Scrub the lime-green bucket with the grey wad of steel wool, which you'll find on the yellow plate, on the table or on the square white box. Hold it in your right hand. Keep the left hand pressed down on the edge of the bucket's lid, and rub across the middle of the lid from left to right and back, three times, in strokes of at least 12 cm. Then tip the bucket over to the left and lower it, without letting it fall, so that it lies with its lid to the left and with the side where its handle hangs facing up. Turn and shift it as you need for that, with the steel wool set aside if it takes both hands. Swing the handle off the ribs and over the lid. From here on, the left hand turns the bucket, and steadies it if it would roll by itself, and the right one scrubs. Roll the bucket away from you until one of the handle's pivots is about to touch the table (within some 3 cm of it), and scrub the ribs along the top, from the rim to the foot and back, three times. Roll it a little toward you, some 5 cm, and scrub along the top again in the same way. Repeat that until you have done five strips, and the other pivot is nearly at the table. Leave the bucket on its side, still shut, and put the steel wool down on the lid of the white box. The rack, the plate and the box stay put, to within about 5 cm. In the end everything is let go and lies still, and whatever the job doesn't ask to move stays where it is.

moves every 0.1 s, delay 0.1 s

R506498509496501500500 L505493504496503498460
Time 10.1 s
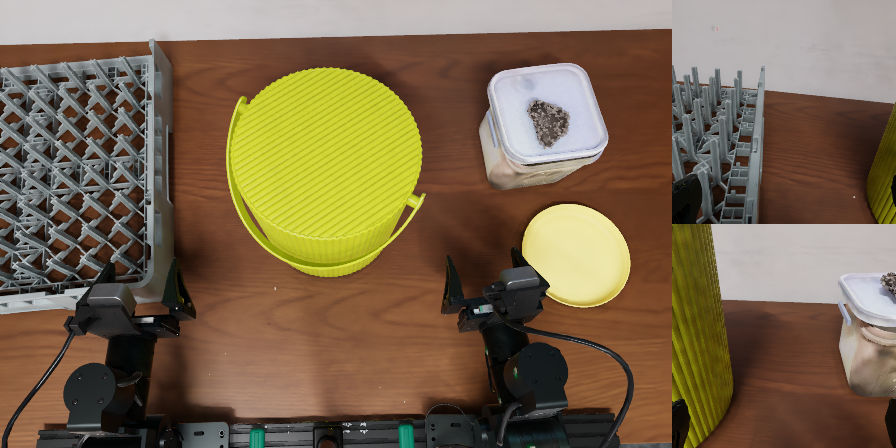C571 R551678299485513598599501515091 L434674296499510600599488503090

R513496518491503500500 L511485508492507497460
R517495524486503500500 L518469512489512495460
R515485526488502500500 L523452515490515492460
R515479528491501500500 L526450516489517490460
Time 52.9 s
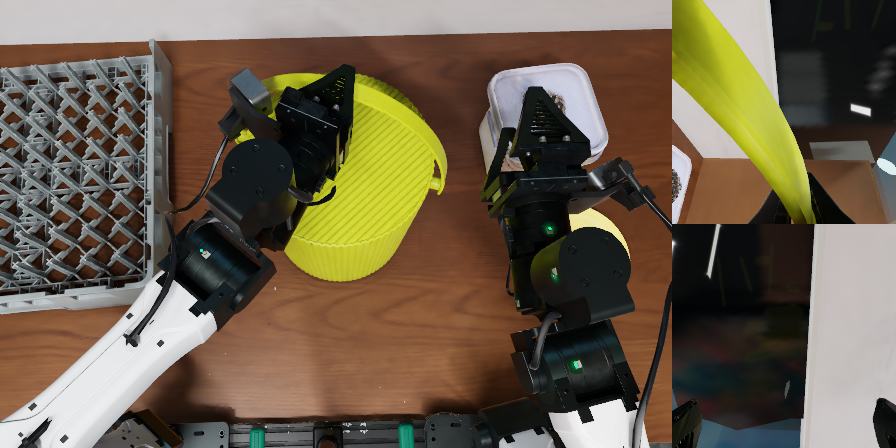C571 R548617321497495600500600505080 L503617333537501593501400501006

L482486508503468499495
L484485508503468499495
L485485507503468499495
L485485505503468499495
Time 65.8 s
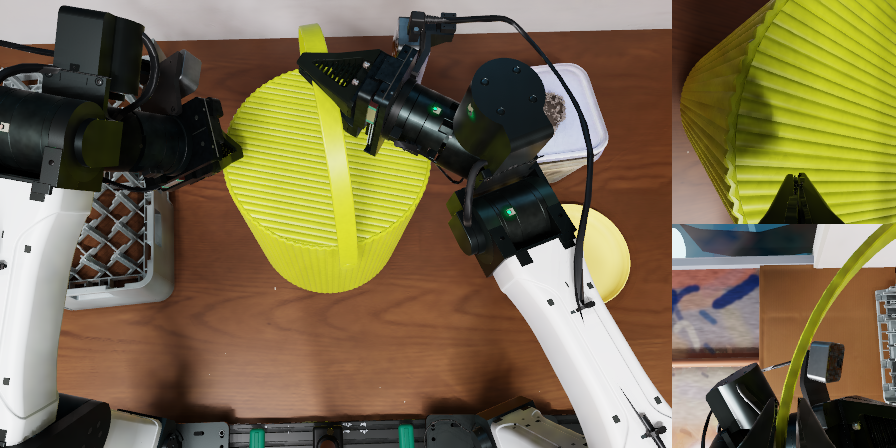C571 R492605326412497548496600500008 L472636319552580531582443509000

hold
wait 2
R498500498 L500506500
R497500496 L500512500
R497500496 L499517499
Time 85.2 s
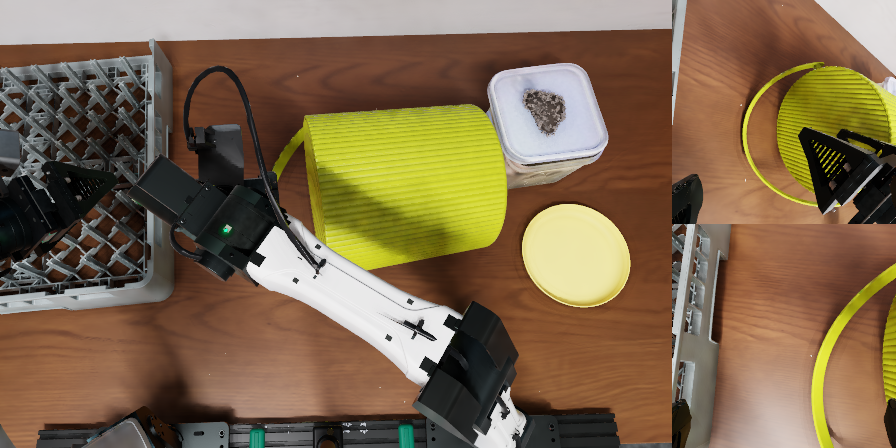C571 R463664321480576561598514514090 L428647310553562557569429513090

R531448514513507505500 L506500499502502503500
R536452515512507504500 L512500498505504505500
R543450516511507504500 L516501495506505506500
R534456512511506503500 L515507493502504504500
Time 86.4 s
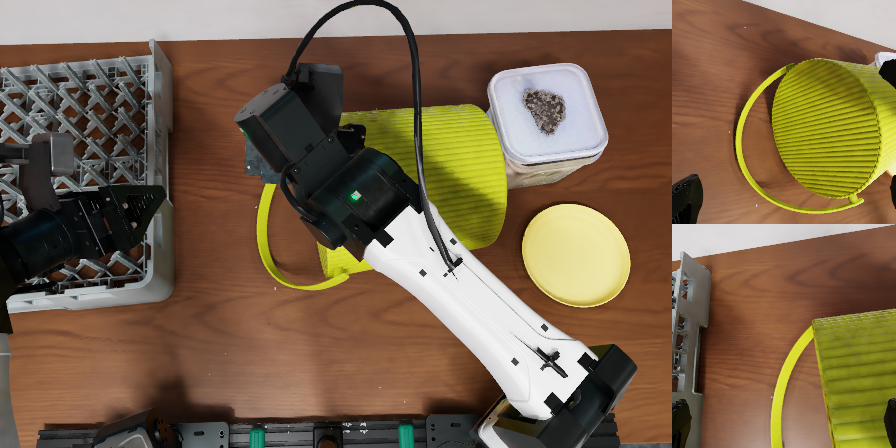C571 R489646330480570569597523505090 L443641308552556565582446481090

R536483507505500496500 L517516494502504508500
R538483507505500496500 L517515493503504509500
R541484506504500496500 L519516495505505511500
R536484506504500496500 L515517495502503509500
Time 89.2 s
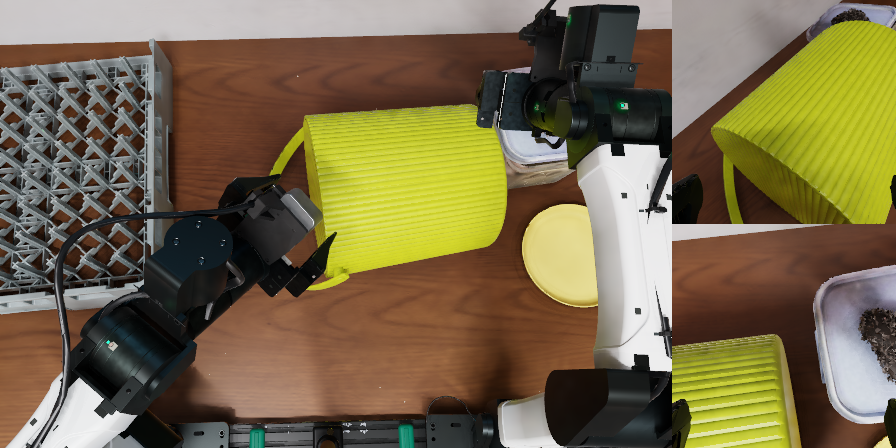C571 R561652348491578562599510501090 L494644305558541570568524430090

R532509507501499493500 L513534506502500512500
R532515507500499492500 L516532508504501512500
R529514506500499493500 L513531507503500511500
R528518504499499493500 L512534506502500512500
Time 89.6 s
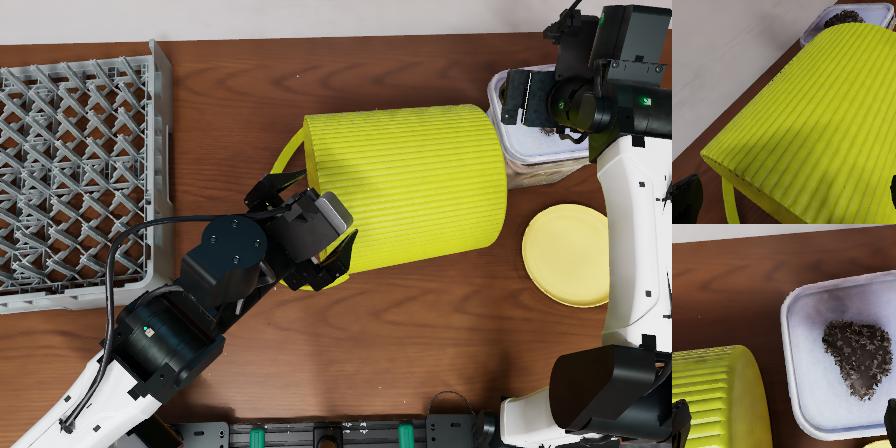C571 R570657350494579561600508501090 L500648307558541570563532429090

R526516505500499493500 L511531505503500511500
R527516504499499493500 L512531505503501511500
R521512502499499494500 L507530503501500510500
R519509502500499494500 L505529503500499509500
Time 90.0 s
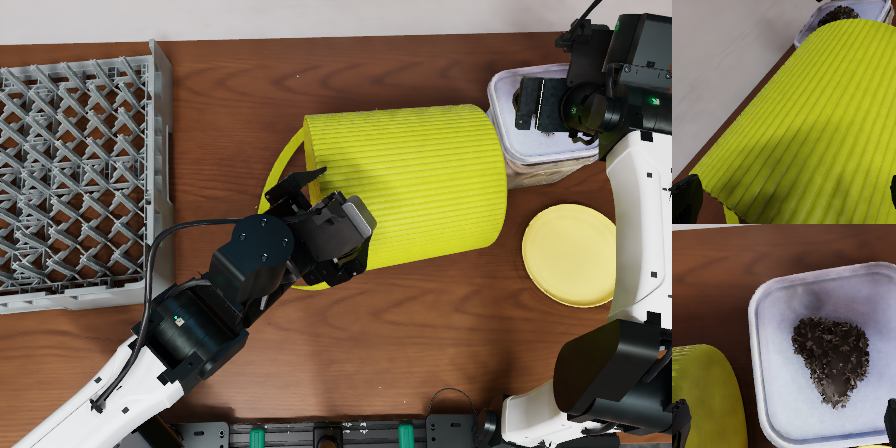C571 R576662352495580560600506501090 L505650309558540571559539429090

R518506503500500494500 L505527503500499508500
R518507503500500494500 L505527502500499508500
R517507503500500494500 L504527502499499508500
R516505502500500494500 L503525502499499508500
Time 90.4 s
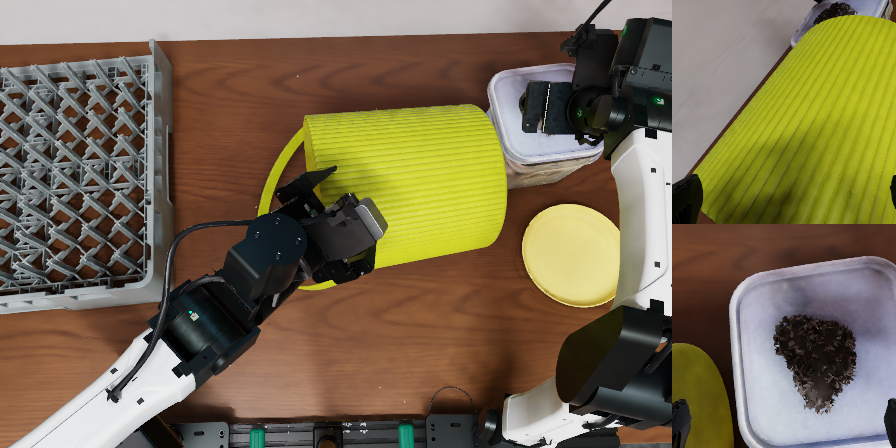C571 R579665353495580560600505501090 L507652310558540571556543429090

R515505501500500494500 L503525502499498507500
R515505502500500494500 L504522502500498506500
R515505502500500495500 L504521502500498506500
R514504501500500495500 L502522501499498506500
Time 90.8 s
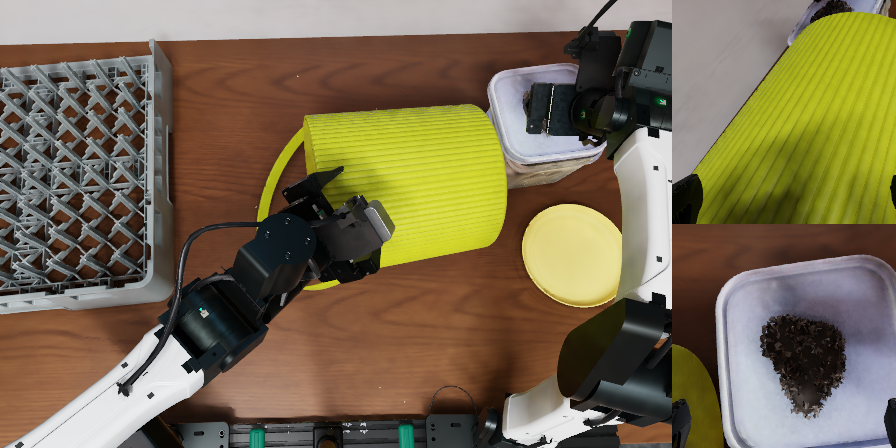C571 R581667353496580559600504502090 L509653310558540571555545429090

R512502501500500495500 L500521501498498506500
R509500501500500495500 L499519501498498505500
R509499501500501495500 L498519501498498505500
R509499501501501495500 L499519501498498505500
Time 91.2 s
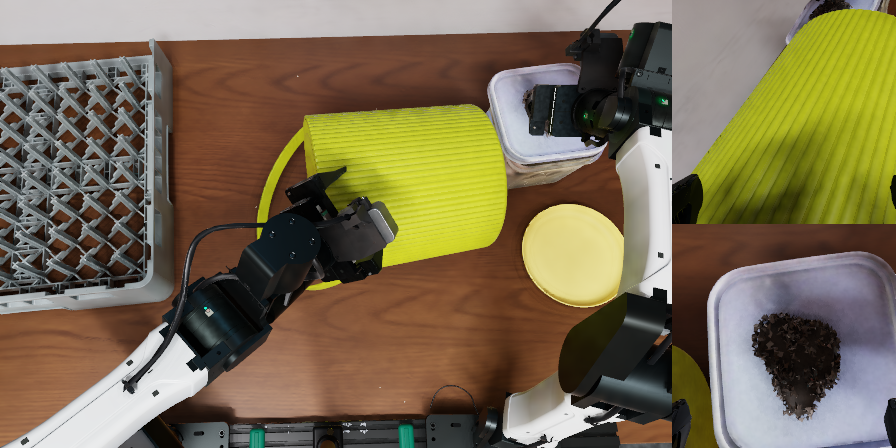C571 R582668353496581559600504502090 L509654310558541571554546429090

R508498501501501495500 L498519501498498504500
R508499500500501496500 L498517500498498504500
R507499499500501496500 L498512499499498503500
R505499499 L499507500
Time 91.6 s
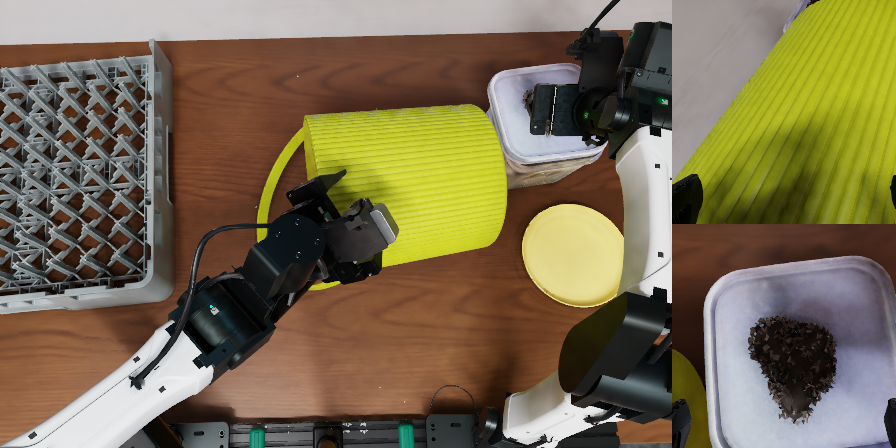C571 R583667353498580560600501502090 L509657311556543571553546429090

R503499499 L499504500
L499503500
hold
R500498500
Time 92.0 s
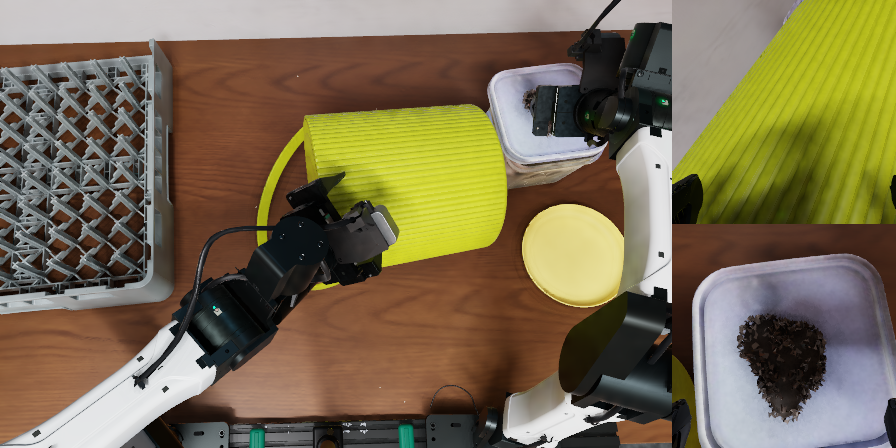C571 R584668353499580559600499502090 L509659311555544571554547430090

R499498500
R499498500
R499498500
R499497500
R499497500
R500497500
R499505505
R498513510
R497522512
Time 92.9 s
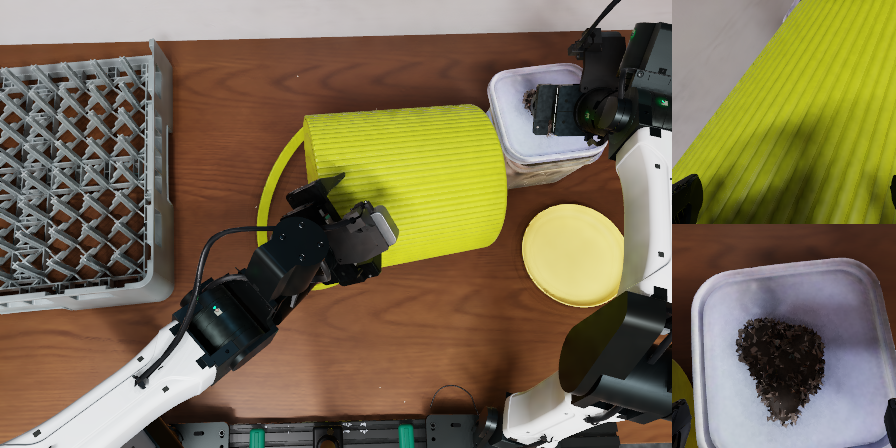C571 R585667355500579562600498502090 L509659311555544571554547430090

R496531512497500501500
R496530509496500502500
R494529508495500502500
R494525509497500502500
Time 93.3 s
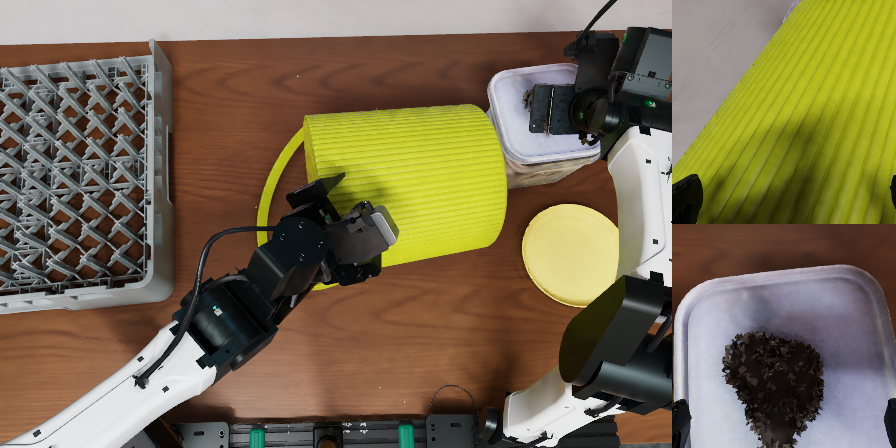C571 R585673358501579562600498502090 L509659311555544571554547430090

R494524510497500502500
R494523507497501502500
R495522506497501502500
R494520506497501502500
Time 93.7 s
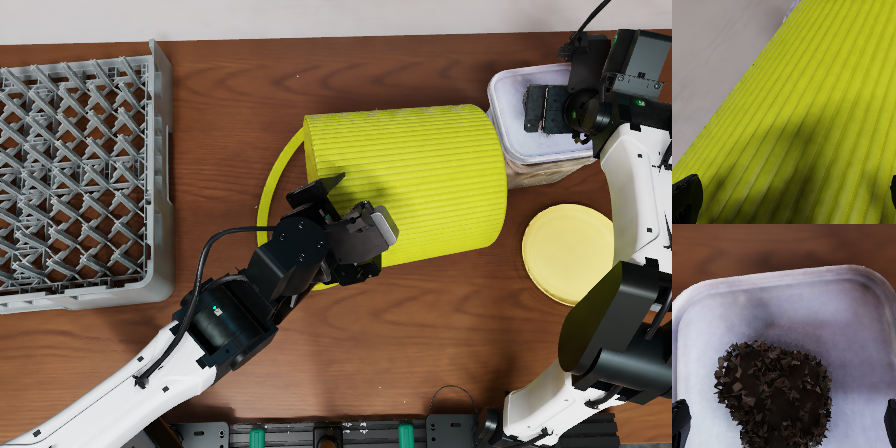C571 R585676360501578562600498502090 L509659311555544571554547430090

R495520506496500502500
R494521506496500502500
R495520506497500502500
R495515506
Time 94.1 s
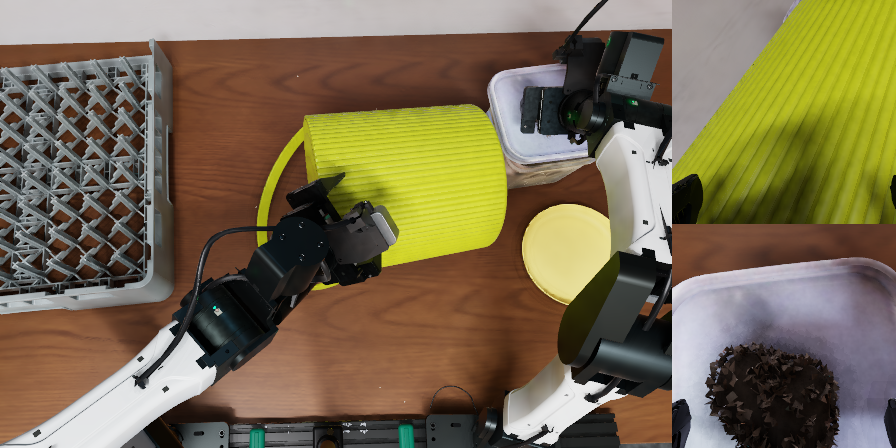C571 R585679361500579561600498502090 L509659311555544571554547430090

R495513504
R494513503
R494512503
R494512503
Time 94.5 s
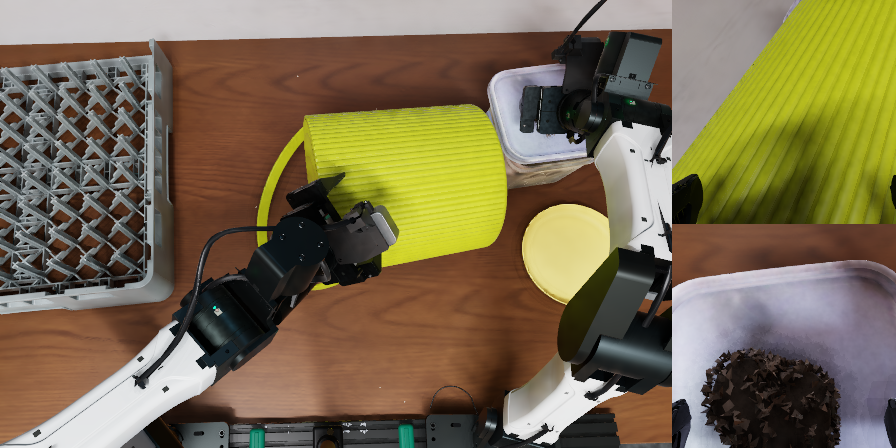C571 R585680362500579561600498502090 L509659311555544571554547430090

R496510502
R498504501
hold
hold
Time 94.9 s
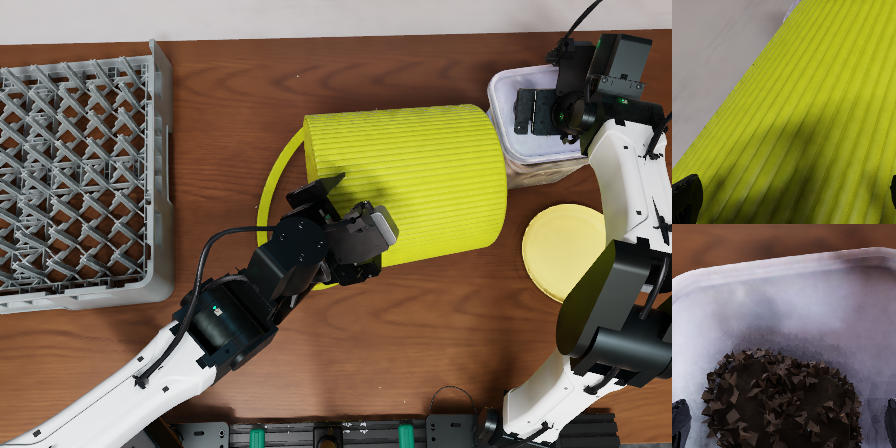C571 R584683362499581559600500501090 L509659311555544571554547430090

hold
R500499501501500500494
R500499501500500500494
R500500500500500500488
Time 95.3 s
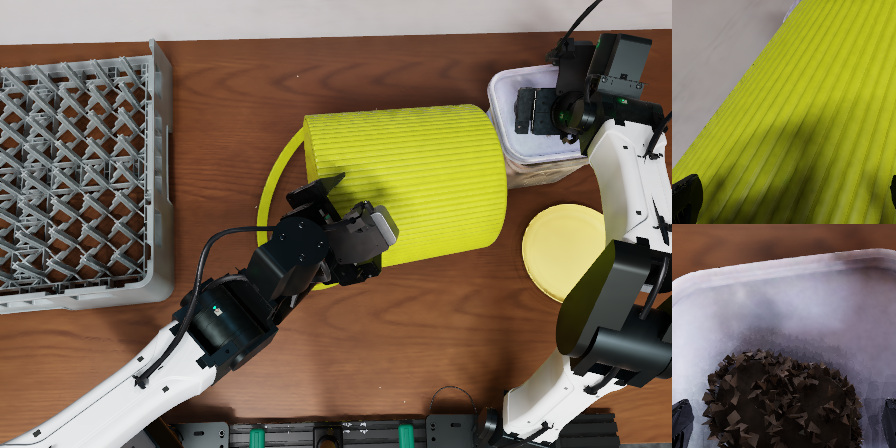C571 R584683362499580560600500501085 L509659311555544571554547430090

R500500500500500500488
R500500500500500500488
R500500500500500500488
R500500500500500500488
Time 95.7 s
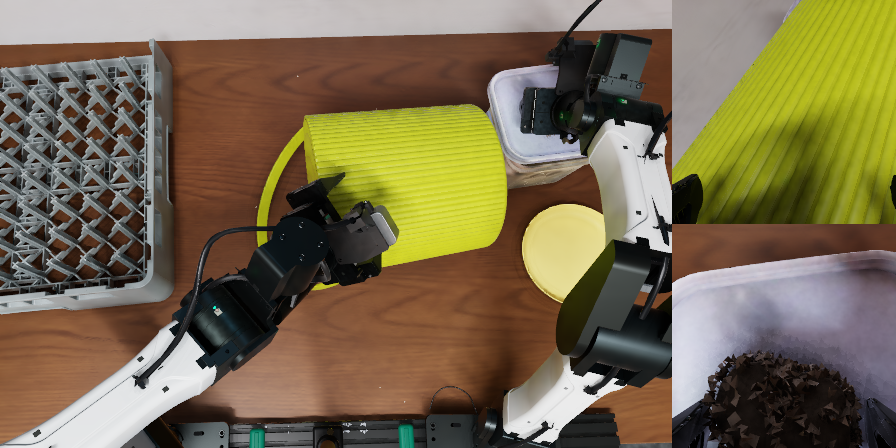C571 R584683362499580560600500501065 L509659311555544571554547430090

R500500500500500500488
R500500499500500500488
R500500500500500500488
R500500500500500500488
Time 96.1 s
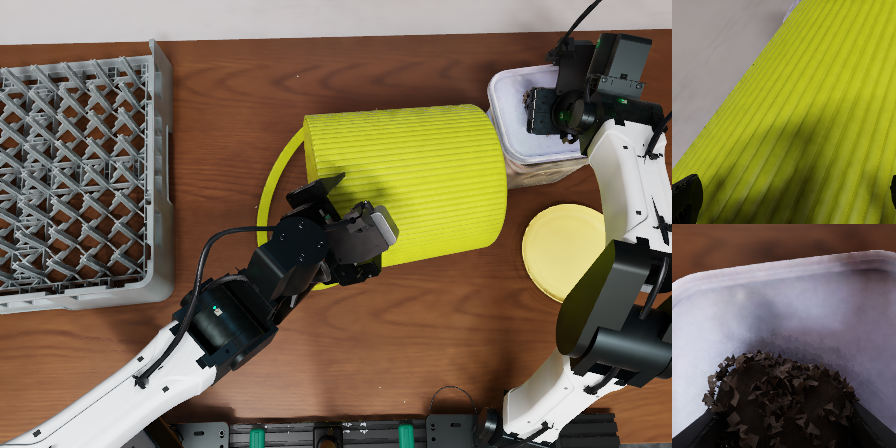C571 R584683362499580560600500501048 L509659311555544571554547430090

R500500499500500500488
R500500500500500500488
R500500500500500500488
R500500500500500500494
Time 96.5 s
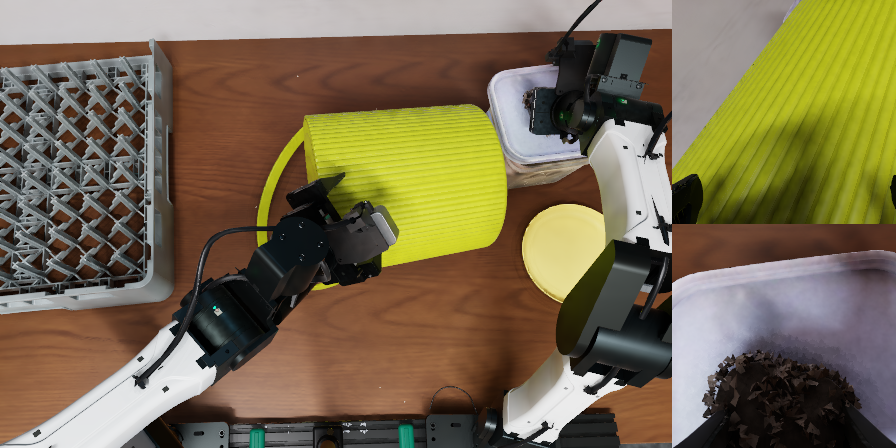C571 R584683362499580560600500501044 L509659311555544571554547430090

R500500500500500500494
R500485500500500500494 L498512508
R500470499500500500504 L496525515
R500468501 L496528513
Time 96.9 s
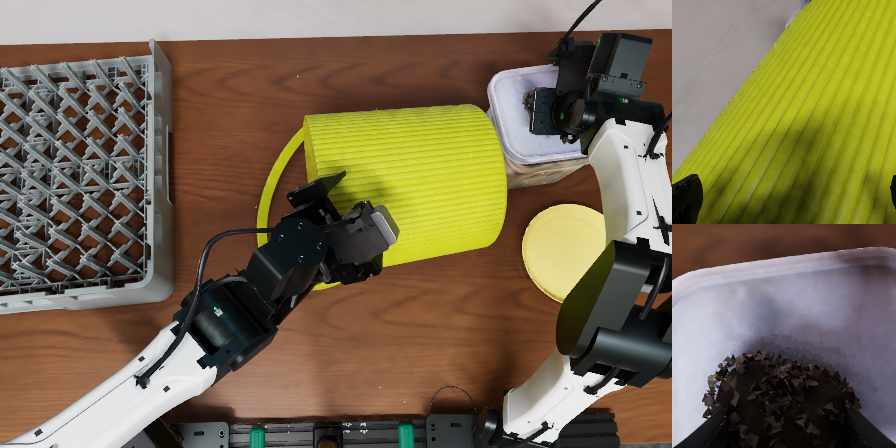C571 R583682361499582557600501501044 L509659312556540573555547431090

R497459505505497499500 L495528509497500503500
R492455501504495500500 L498517504
R488447500505492500500 L498517504
R479447500508486501500 L496516509495500502500
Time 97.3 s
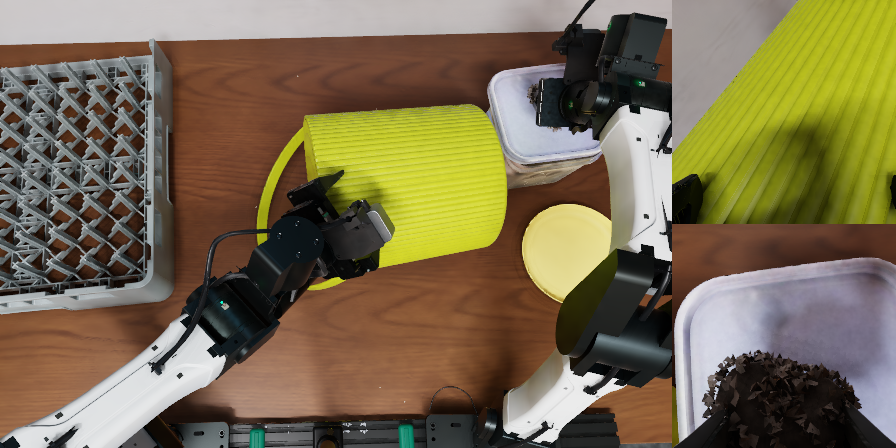C571 R582672360498583556600501502044 L509663314556540573555548431090

R471453497509482501500 L495514514491500502500
R466459493508479502500 L494512527484499502500
R464457492510478502500 L493510538477499501500
R474459495510483501500 L494511532481499500500
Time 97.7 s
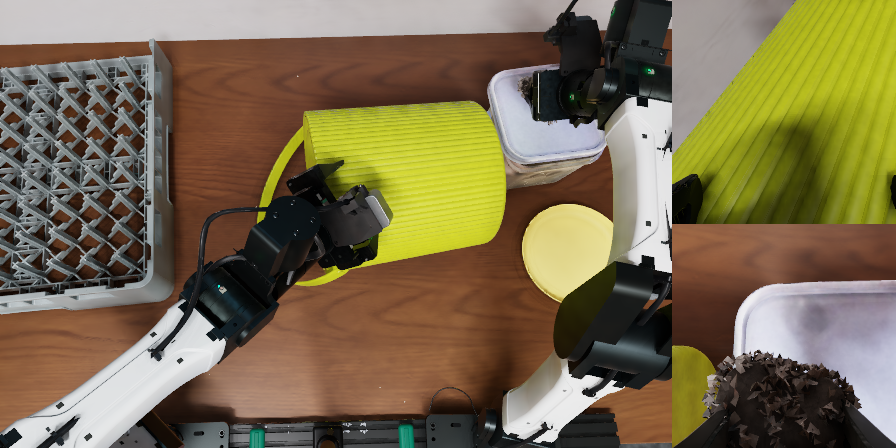C571 R574667359486582555598505518044 L508662320557547567554541426090

R474461494510483501500 L494513532480499499500
R472463493510483502500 L494514534476499499500
R475466493509485501500 L496513529478500498500
R472465493509485501500 L497513531477499497500
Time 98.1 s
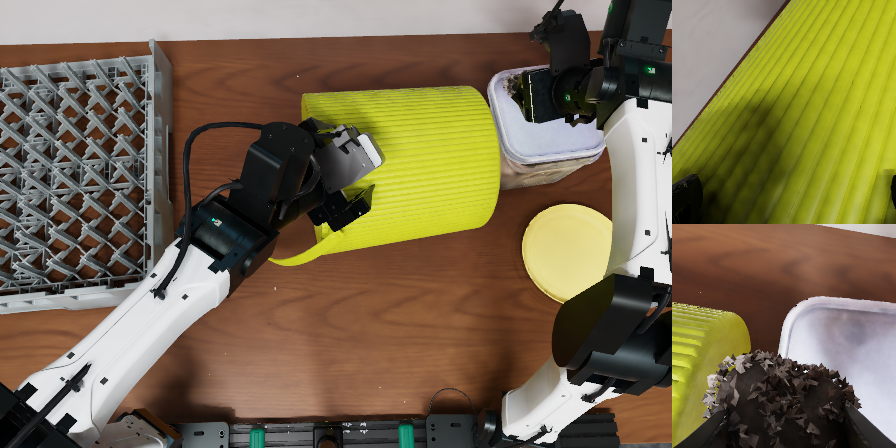C571 R568663357477580555595506531044 L506661332557557559555527421090

R470466492509484501500 L496514533475500497500
R474467494509486501500 L497515530477499497500
R472468493509487502500 L497517531476499496500
R469469493509487502500 L497518533474499497500
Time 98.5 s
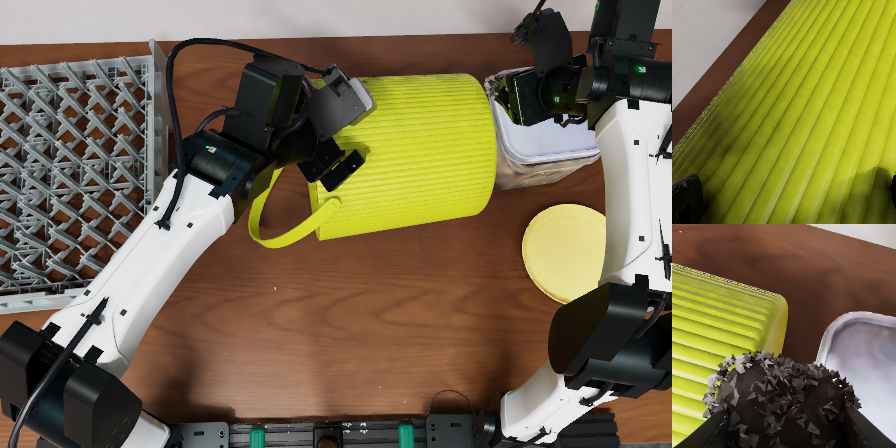C571 R561661356469579554591507541044 L504660342558566548555512417090

R473471493508489502500 L497519528478499497500
R471474492507489502500 L498520521482499496500
R469477492507490502500 L499519513483500497500
R463479491507489502500 L499515510486499498500
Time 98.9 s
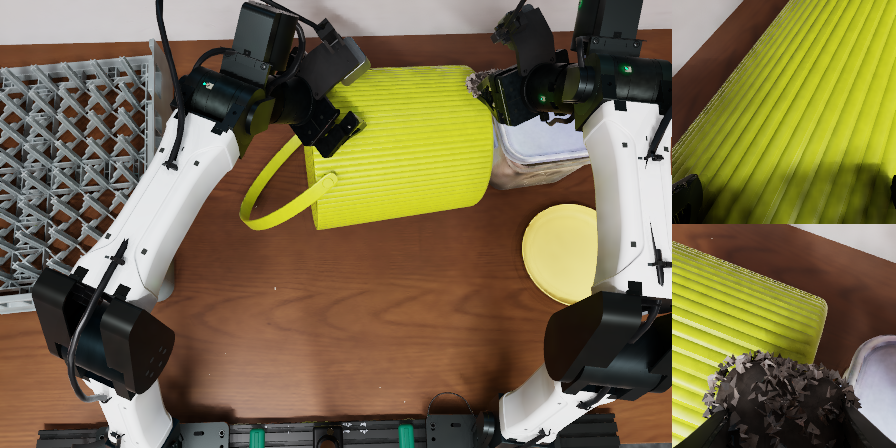C571 R552658355464577553587507549044 L504660350560571537555498417090

R461480491507489502500 L498511506489499499500
R462483491506489502500 L498496502492498500500
R464485491505490502500 L498482502493498499500
R468486491505491503500 L483483504494497498500
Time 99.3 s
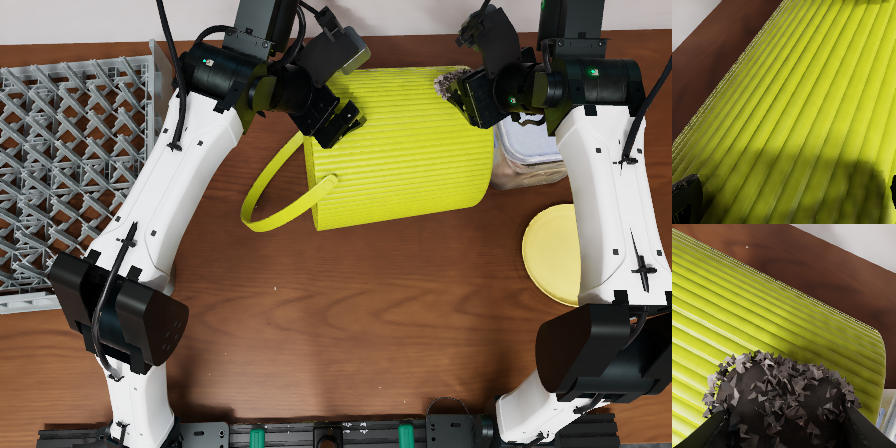C571 R540657354458575551581506558044 L503659350558575531555491417090

R471485492505492503500 L470485508496496495500
R474484492505493503500 L458490507496496495500
R474484492505493503500 L454489504496497494500
R475485492504493503500 L456487499496499494500
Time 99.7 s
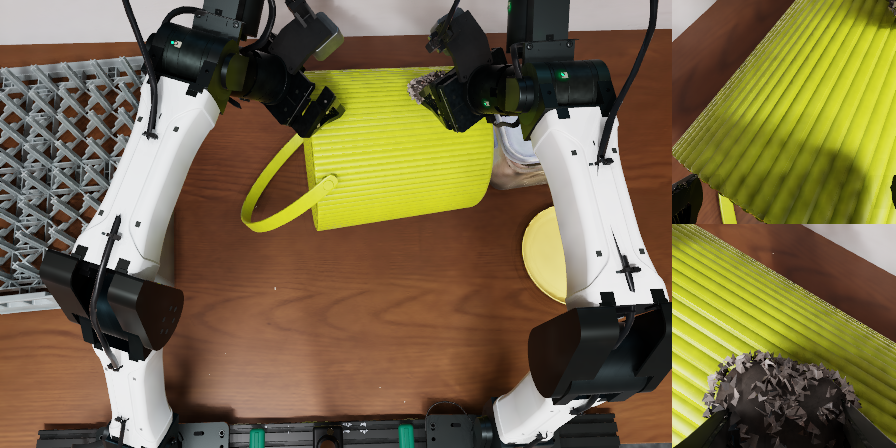C571 R532657353454574549577506564044 L491658353558575530560485422090

R475485491504493503500 L459483495497500494500
R475485492504493503500 L459478495499500493500
R474485493504493504500 L459475497501500493500
R475485493504494504500 L459473497502500493500
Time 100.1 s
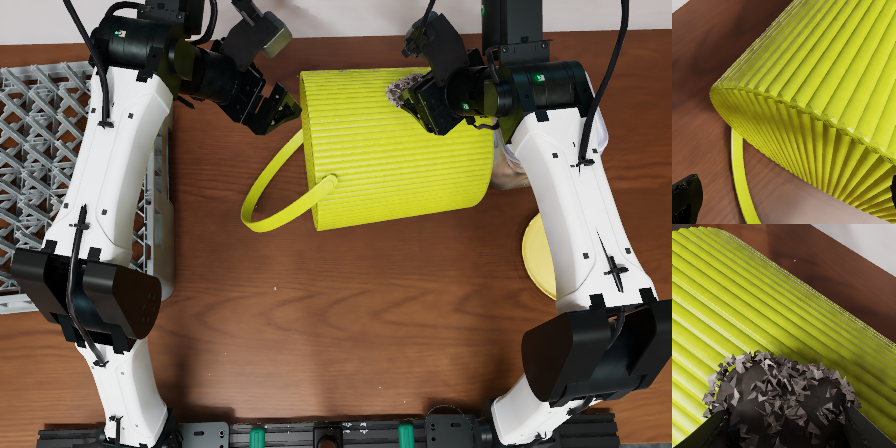C571 R524657351450573546572506569044 L477659352559576525563476426090

R471486494504493504500 L474472498505501494500
R468487493504492504500 L490474499506502495500
R476488494503494504500 L500477497505503496500
R478489495502494504500 L502478497505503496500
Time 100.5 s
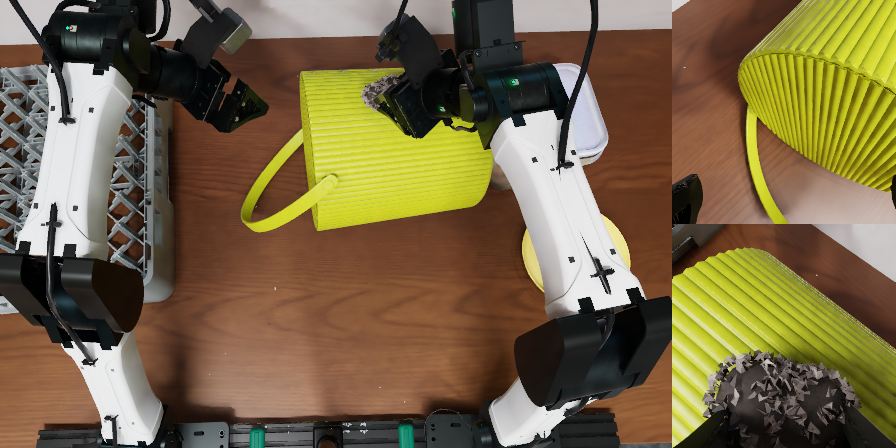C571 R515656349446572544567505574044 L469657352560575526563475427090

R479490497502494503500 L502480498505502496500
R477490497503494503500 L501483498504502497500
R482490499503495503500 L501484498504501497500
R485490500503496503500 L500486498503501498500
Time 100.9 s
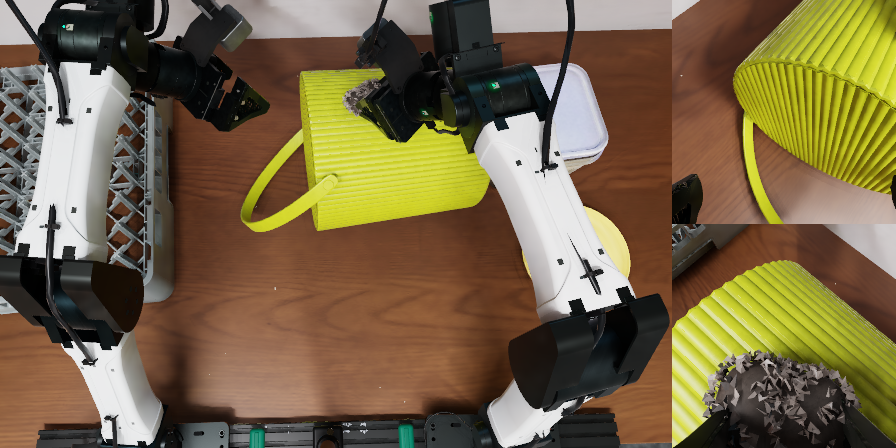C571 R509655348444571542564505577044 L470655352563573527561475425090

R487491501502496503500 L499491499
R486491501502496503500 L499496500
R486490501502496503500
R487489501503496504500 L498501500
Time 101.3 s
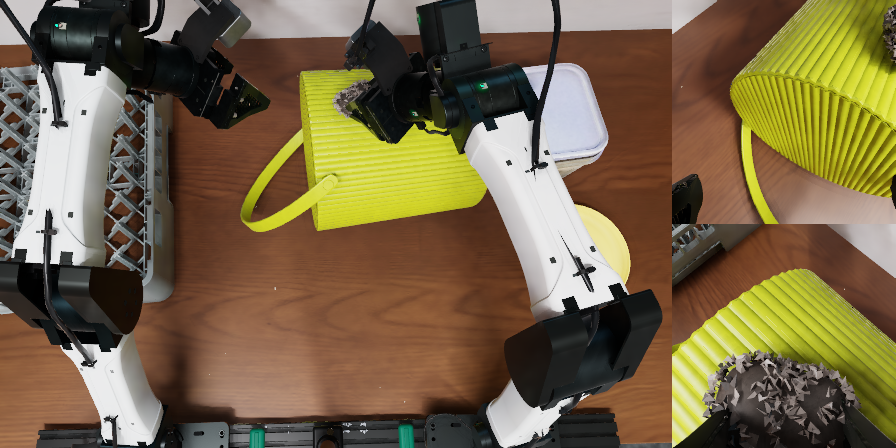C571 R507656348443571541562505578044 L471652351564572528560476424090

R487488501503496504500 L498501500
R488489501503497503500 L498501500
R490490501502497503500
R493490501502498503500
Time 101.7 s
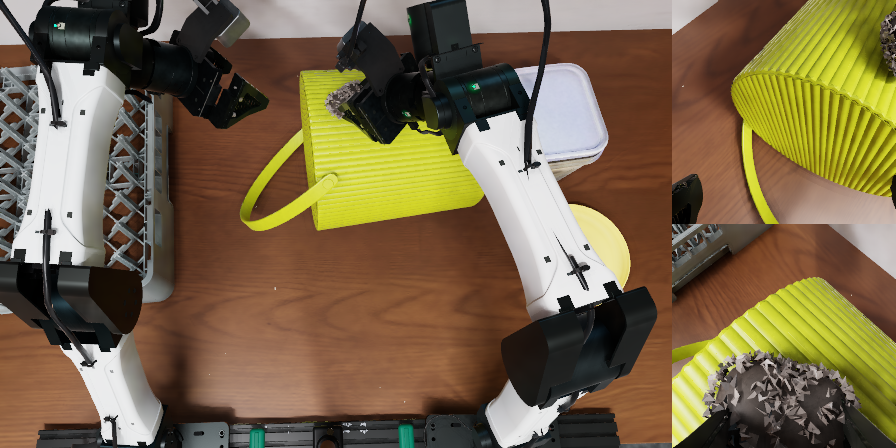C571 R504656347441571540560505580044 L470652351564572528561476424090

R495489502502498503500
R496489502502498503500
R496489502502498503500
R496490501502498503500
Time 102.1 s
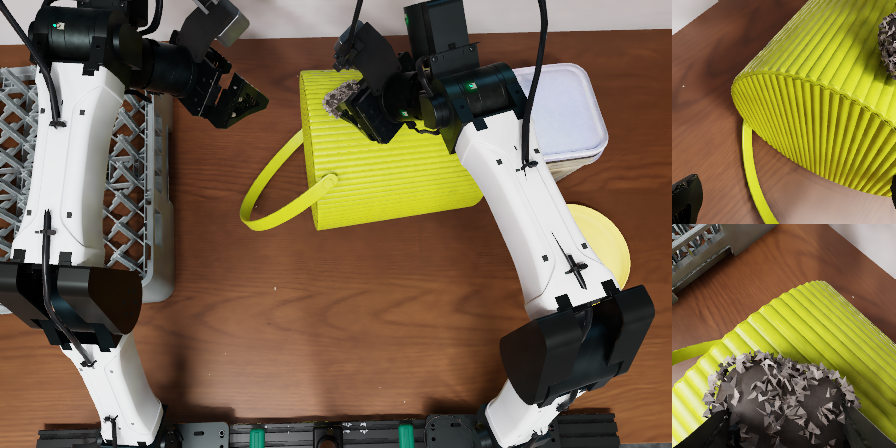C571 R503655348441570540560505580044 L470652351564572528561476424090

R497492500502499502500
R498495500
R499495500
R500496500
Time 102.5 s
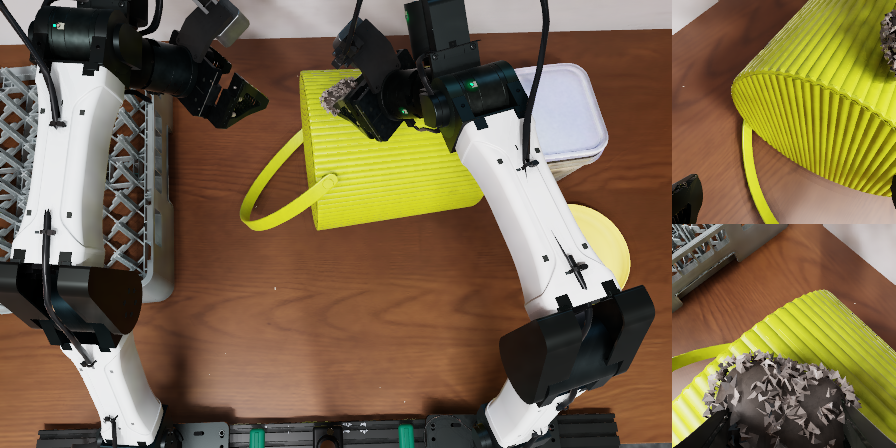C571 R503654348439569540559506581044 L470652351564572528561476424090

R500496500
R500497500
R500497500
R500497500
R500497500
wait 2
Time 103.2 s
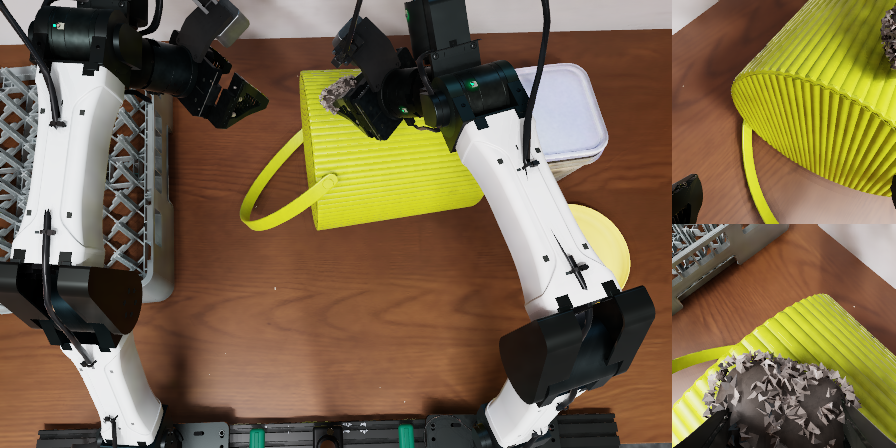C571 R503654348439568540559506581044 L470652351564572528561476424090

hold
R493504498500499500500 L499501499499500501500
R485510496500498500500 L499501498499501502500
R485518495
R490529494497498499500 L500498503
R514528496496502498500 L500498504
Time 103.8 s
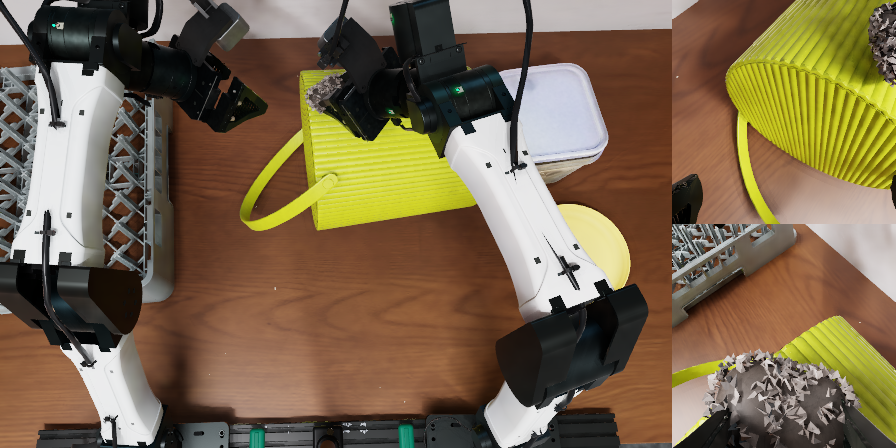C571 R497655348436566540556504583044 L470653350563573526561474425090

R533521498496506498500 L500499504
R544517498496507498500 L501499504
R552518501495509498500 L501501503
R551518500496508498500 L501503503
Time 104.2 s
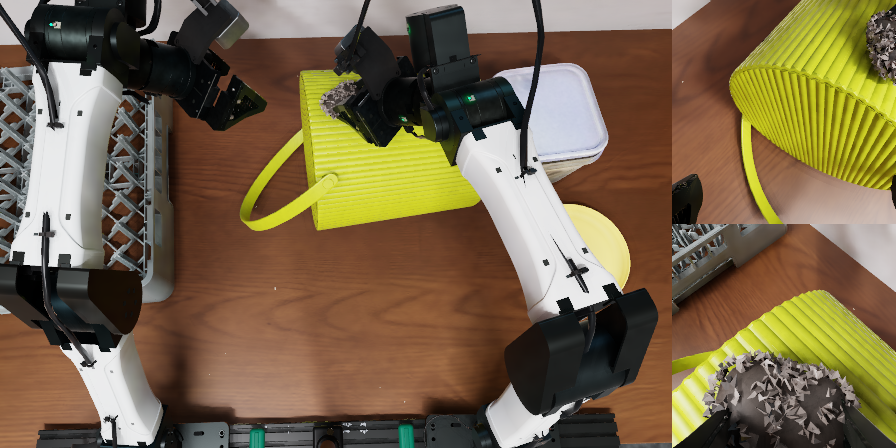C571 R507657349439566544562505578044 L470651350563573528561477424090

R549517498496507498500 L501506502
R536516496497504498500 L500506502
R536516497497504498500 L501506501
R539516496496504498500 L501506501
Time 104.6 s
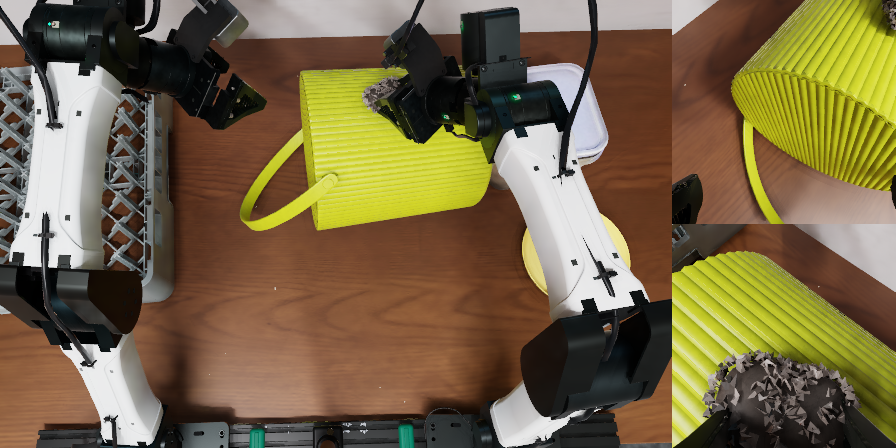C571 R519658351442566548568506573044 L470651350563573528560477424090

R547517497496505498500 L500505501
R536516495496504499500 L500503500
R534515494497503499500 L500502500
R536515493496504499500
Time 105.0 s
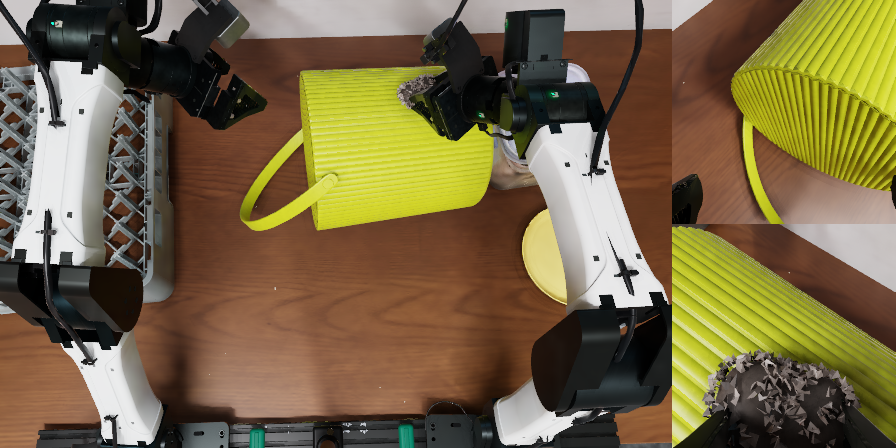C571 R531660353446567551573506569044 L470652351563573527560476424090

R545516495496505499500
R535515494496504499500
R533515495496503500500
R535516495496504500500
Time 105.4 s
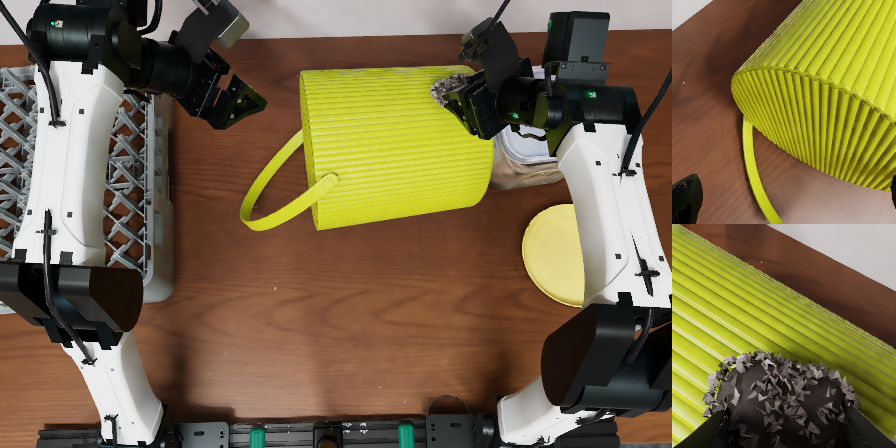C571 R543660354450568554577506563044 L470652351563573527560476424090

R542517497496505500500
R534517497496503500500
R503515495496498500500
R475512495497493501500
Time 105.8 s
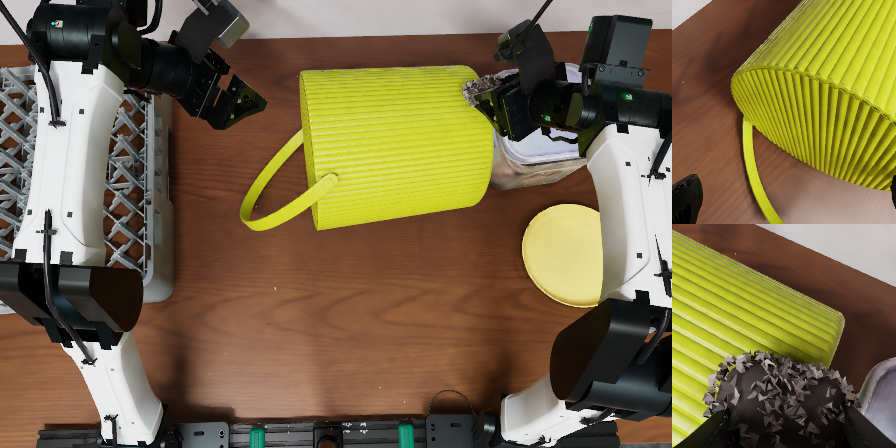C571 R554661354454568557581507558044 L470652351563573527560476424090

R461509494497491501500
R467509493497493500500
R469508493498494500500
R466508492497495500500
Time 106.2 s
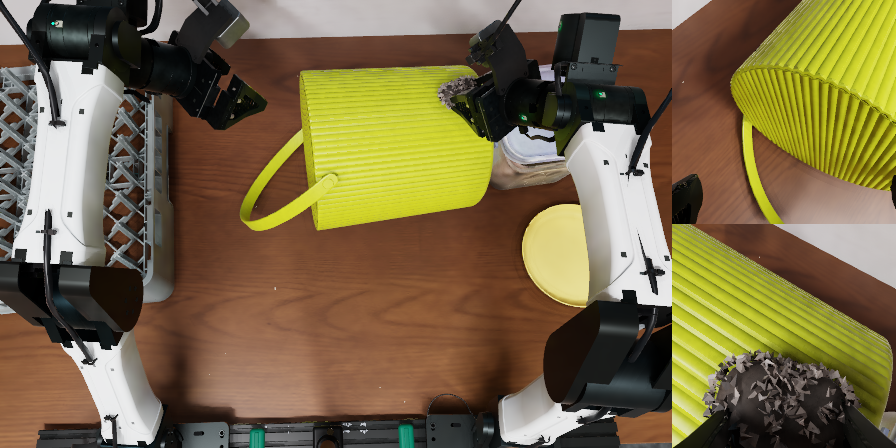C571 R543661354449567553576506565044 L470652351563573527560476424090

R459508490497494500500
R470509490496496500500
R472509490496497499500
R470509491497497499500
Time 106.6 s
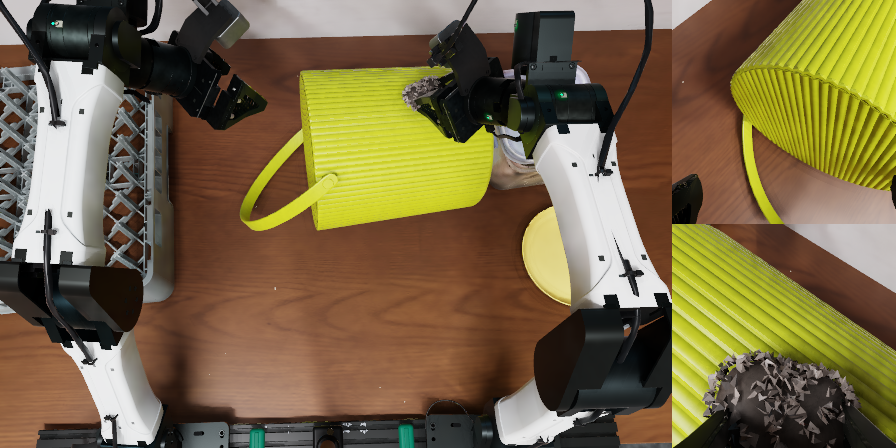C571 R530660352444567550570506571044 L470652351563573527560476424090

R461508490497495498500
R471509491496496499500
R472510492496497498500
R469509494497496498500
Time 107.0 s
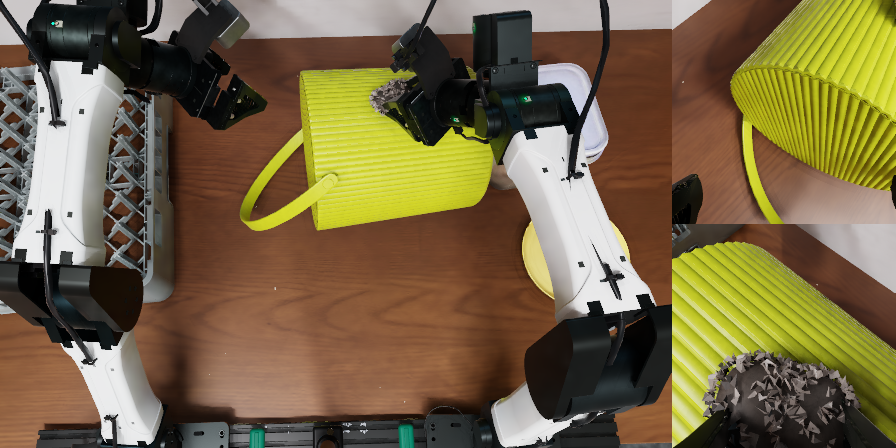C571 R519658350441566547565505576044 L470652351563573527560476424090

R461508494497495498500
R471510497497496498500
R473510500497497498500
R471511501497497498500
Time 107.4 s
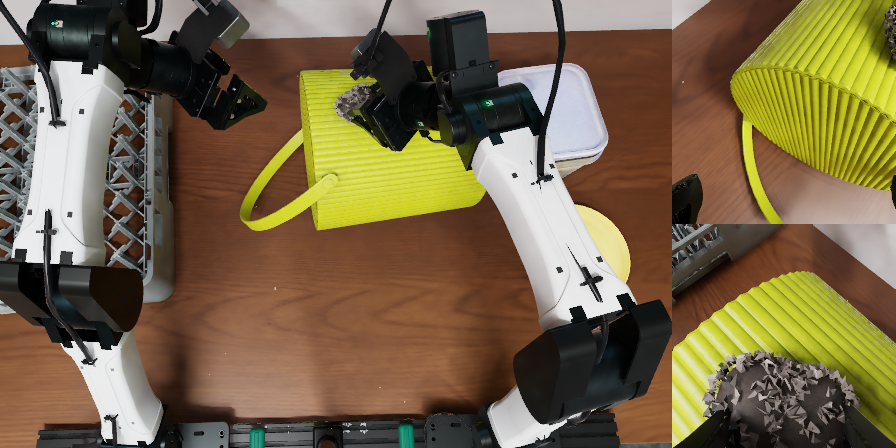C571 R506657347438566542559504580044 L470652351563573527560476424090

R463510499498495498500
R472510499497497498500
R503513503497502498500
R530516507496507498500
